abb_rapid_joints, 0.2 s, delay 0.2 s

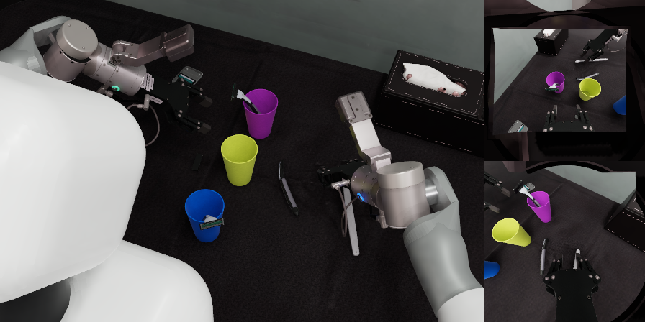R joints 44 48 -59 -91 56 38 4, 540 -124 57, 55 46 -70, 63 -77 -2, 33. L joints -56 45 69 -75 -40 16 -41, 542 126 87, 32 -71 -63, -92 -39 -4, 52. Camera -115 -229 938, 55 24 -80, 39 -92 0
T_ROB_R: MoveAbsJ [43.8,47.6,-58.6,-91.0,55.6,38.3,3.5], vmax, fine, tool0;
T_ROB_R: g_MoveTo 32.8;
T_ROB_L: MoveAbsJ [-56.2,44.7,69.5,-75.1,-39.7,16.0,-41.3], vmax, fine, tool0;
T_ROB_L: g_MoveTo 52.1;

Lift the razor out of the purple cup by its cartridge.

T_ROB_R: MoveAbsJ [47.2,49.5,-60.7,-90.3,48.3,25.1,18.1], vmax, fine, tool0;
T_ROB_R: g_MoveTo 33.9;
T_ROB_L: MoveAbsJ [-68.4,37.9,72.6,-69.1,-34.4,25.1,-49.1], vmax, fine, tool0;
T_ROB_L: g_MoveTo 53.5;
